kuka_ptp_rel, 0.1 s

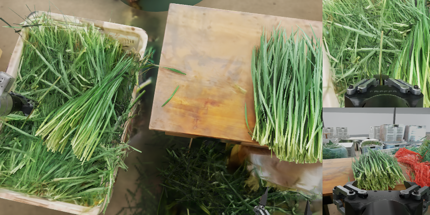R joints -96 77 33 129 11 -13 -4, 423 -200 127, 95 17 -24, 17 -98 -2, 104. L joints -5 5 79 -89 -85 19 7, 339 585 -49, 40 -2 -92, -5 -100 1, 6. Camera 141 14 1169, 30 16 -94, 49 -87 0

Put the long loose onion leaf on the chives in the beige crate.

L: PTP_REL {A1 0.50, A2 -0.57, A3 0.73, A4 1.47, A5 -0.29, A6 -1.13, A7 0.65}
L: GRIP(0.0)
